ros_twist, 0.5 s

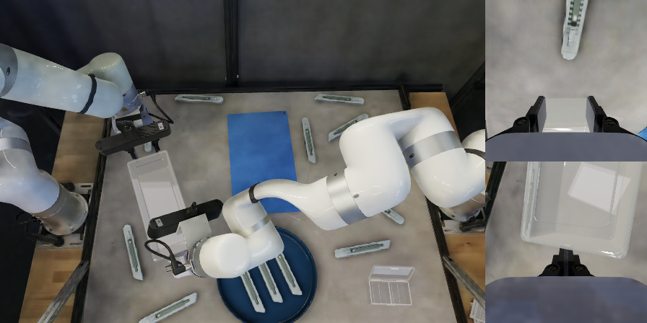R -153 217 68, 13 48 -87, 42 -82 -39, 0. L 147 321 66, -29 -10 -95, 34 -94 0, 50. Camera -323 60 978, 43 -1 -90, -3 -100 -1

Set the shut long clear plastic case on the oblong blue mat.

right_twist: {linear: {x: 0.019, y: -0.027, z: 0.001}, angular: {x: 0.00, y: 0.00, z: -0.05}}
right_gripper: {position: 0.000}
left_twist: {linear: {x: 0.023, y: -0.040, z: 0.001}, angular: {x: 0.00, y: 0.00, z: -0.05}}
left_gripper: {position: 0.050}
